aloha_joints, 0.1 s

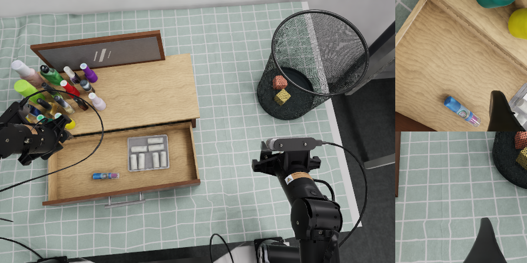R joints -10 48 -37 11 38 -12, 254 -305 215, 71 -3 -71, -3 -100 0, 54. L joints -15 87 -73 -2 65 -54, 321 206 179, 23 -10 -97, 61 -76 22, 30. Camera 124 -103 842, 28 -3 -96, -9 -100 1
[-0.270, 1.514, -1.271, -0.041, 1.137, -0.946, 0.30, -0.174, 0.831, -0.649, 0.198, 0.668, -0.211, 0.54]

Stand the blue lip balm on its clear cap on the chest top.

[-0.196, 1.525, -1.158, -0.221, 1.151, -1.211, 0.31, -0.174, 0.831, -0.649, 0.198, 0.668, -0.211, 0.55]
